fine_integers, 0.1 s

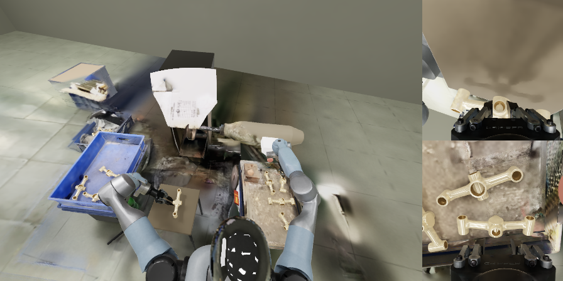R 662 -409 583, -4 -37 -93, 99 -12 1, 45. L 386 332 523, -12 -80 -59, 96 5 -26, 24. Camera -49 73 1656, 67 4 -74, 10 -99 3
66186,-40908,58340,21414,18882,-4096,4465,38641,33183,52324,15688,18806,-10555,2416

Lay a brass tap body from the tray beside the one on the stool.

66178,-40916,58323,21408,18891,-4093,4383,38758,33150,52304,15671,18786,-10534,0
